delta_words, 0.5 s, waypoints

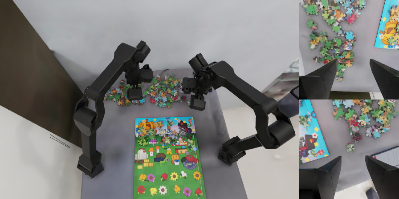R 200 715 391, -10 98 17, 21 -14 97, 41. L -82 687 411, 0 100 1, 11 1 -99, 55. Camera 847, -2 89 46, 100 2 0

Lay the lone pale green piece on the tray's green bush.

R right 17 down 89 away 13 tipnear 11 ccw 12 tipright 7 close 3 L right 1 down 9 near 1 tipnear 1 tipleft 1 open 1
